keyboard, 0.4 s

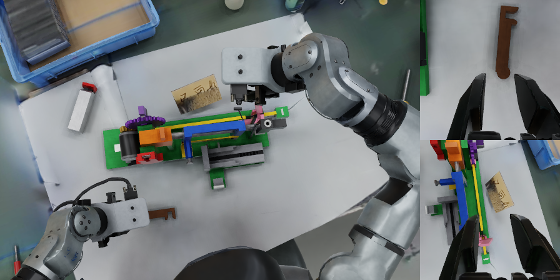R 44 607 199, -56 82 6, 0 -7 100, 31. L -160 771 -15, 34 94 6, 19 0 -98, 30. Camera 824, 0 98 18, 100 0 0

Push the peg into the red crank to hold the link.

R> a11 f1 s16 q1 j1 L> a11 r7 s1 q2 j2
